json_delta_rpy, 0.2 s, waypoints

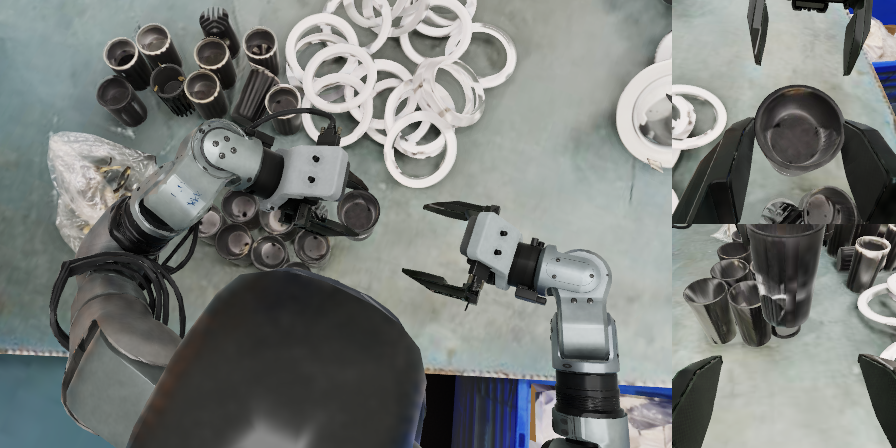R 235 -47 124, -5 92 -39, 100 5 -3, 75. L 229 39 161, 13 -82 -56, -99 -17 2, 46. Camera 95 4 734, 19 8 -98, 39 -92 0

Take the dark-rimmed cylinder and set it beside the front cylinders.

{"right": {"position": {"x": -2.4, "y": 15.9, "z": -1.8}, "rotation": {"roll": 1.0, "pitch": -0.4, "yaw": 1.4}, "grip": 0.90}, "left": {"position": {"x": 2.3, "y": -9.1, "z": -1.0}, "rotation": {"roll": 0.5, "pitch": -0.5, "yaw": -0.9}, "grip": 0.37}}
